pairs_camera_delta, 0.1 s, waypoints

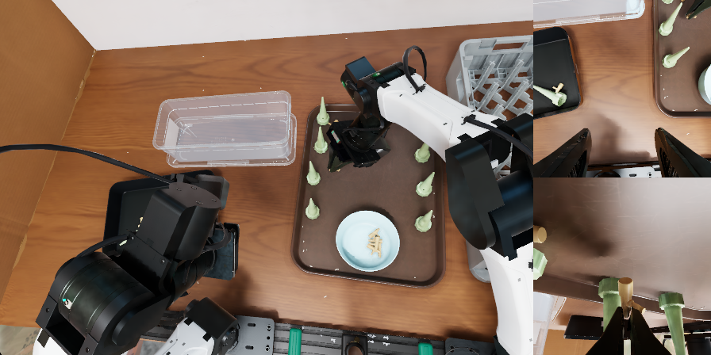R 143 -24 753, -35 54 76, 41 82 -40, 4. L -68 85 536, 25 -13 96, 97 7 -24, 43. Camera 754, -19 -38 -91

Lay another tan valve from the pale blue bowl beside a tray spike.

R: position x=-2 y=-3 z=-1 rotation rx=+0.2 ry=-0.1 rz=-0.5 grip=-4 | L: position x=-1 y=+0 z=+1 rotation rx=-0.3 ry=-0.1 rz=-0.3 grip=+1
